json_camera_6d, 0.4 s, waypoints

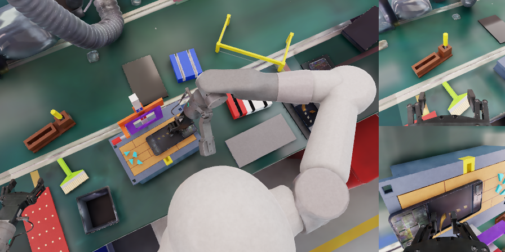R -47 17 972, -40 45 80, -80 26 -54, 23. L -455 162 810, -4 -61 79, 100 -5 1, 70. Camera 1037, 0 -29 -96
{"right": {"position": [-0.047, 0.017, 0.972], "rotation": [0.448, 0.857, -0.255, -0.801, 0.258, -0.541], "gripper": 0.023}, "left": {"position": [-0.455, 0.162, 0.810], "rotation": [-0.035, -0.790, -0.612, 0.999, -0.053, 0.011], "gripper": 0.070}}

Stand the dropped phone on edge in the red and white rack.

{"right": {"position": [-0.025, 0.004, 0.976], "rotation": [0.448, 0.858, -0.253, -0.802, 0.260, -0.537], "gripper": 0.024}, "left": {"position": [-0.455, 0.162, 0.810], "rotation": [-0.035, -0.790, -0.612, 0.999, -0.053, 0.011], "gripper": 0.070}}
